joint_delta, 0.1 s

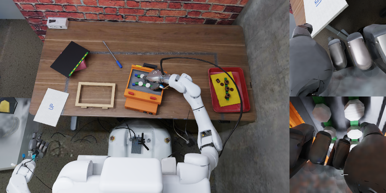R joints -39 -32 -20 -99 -44 28 46, 515 -54 92, -11 25 -96, -86 -51 -4, 31, tips -20 -136 248, -18 -175 248, -3 -137 150, 18 -140 143, 34 -152 127. L joints 110 14 -57 -107 -92 53 25, 204 607 41, 99 -10 -8, -9 -3 -100, 40, tips -48 142 239, -47 190 239, -19 146 142, 0 150 132, 19 159 122. Camera 29 -29 1306, 32 0 -95, 3 -100 1

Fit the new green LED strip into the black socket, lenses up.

R507504509470516481535499 L500500500500500500500499t500500500i500500500
